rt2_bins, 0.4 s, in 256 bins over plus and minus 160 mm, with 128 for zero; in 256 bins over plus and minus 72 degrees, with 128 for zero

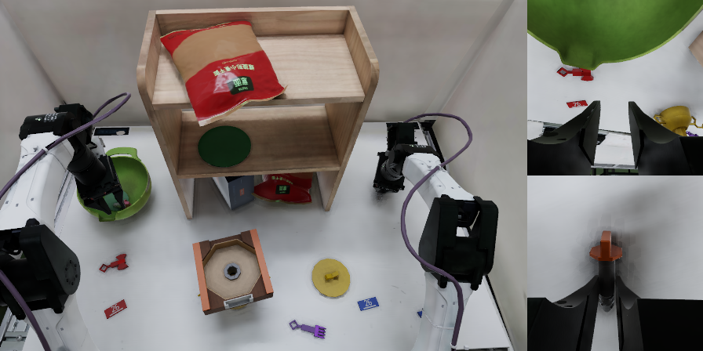R 515 -352 19, 41 -15 -90, -30 -95 2, 15. L 383 350 146, 8 -3 -100, 44 -89 6, 29. Camera 0 11 831, 56 -2 -83, -1 -100 2

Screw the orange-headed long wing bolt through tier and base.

0 81 147 162 131 124 145 255 95 85 171 122 96 83 169
